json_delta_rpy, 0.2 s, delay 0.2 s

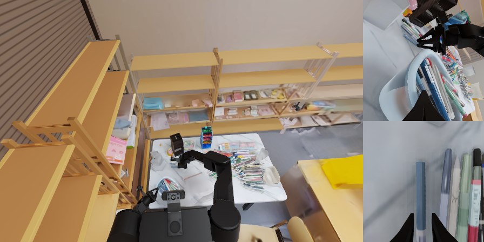R 499 -22 21, 5 43 -90, 99 -12 0, 20. L 288 135 127, 76 -57 -31, -11 -59 80, 0. Camera -125 -39 1252, 67 -2 -74, -7 -100 -3

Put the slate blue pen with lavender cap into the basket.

{"right": {"position": {"x": -0.1, "y": -0.4, "z": -5.0}, "grip": 0.21}}
